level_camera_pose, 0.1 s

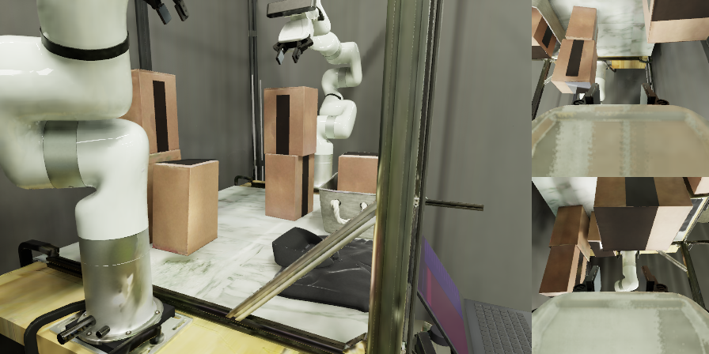R 70 -183 1117, -32 76 -56, 86 -1 -50, 50. L -227 -245 875, 31 74 59, -89 1 46, 51. Camera 330, 0 19 98, 100 0 0
R517454529468576444586499450050 L443439469531574559411501546051

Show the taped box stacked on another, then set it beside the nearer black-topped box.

R527465535467575443587500450050 L443439469531574559411501546050
